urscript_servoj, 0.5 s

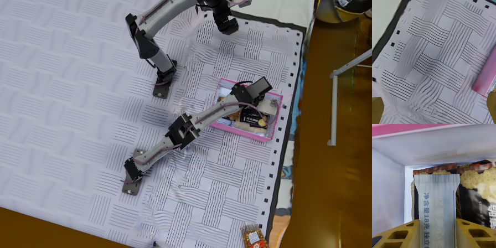R joints 47 149 142 -55 16 47, 446 185 82, 51 15 -85, -2 -98 -18, 30. L joints 44 76 99 -82 7 11, 218 407 321, 44 26 -86, 51 -86 0, 94. Camera 215 -168 1097, -5 19 -98, 96 27 0
servoj([0.8197, 2.6024, 2.4816, -0.9574, 0.2726, 0.8188]) # right
rq_move(173) # right
servoj([0.7603, 1.3325, 1.7243, -1.4353, 0.1180, 0.1846]) # left
rq_move(0) # left

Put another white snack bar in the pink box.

rq_move(143) # right
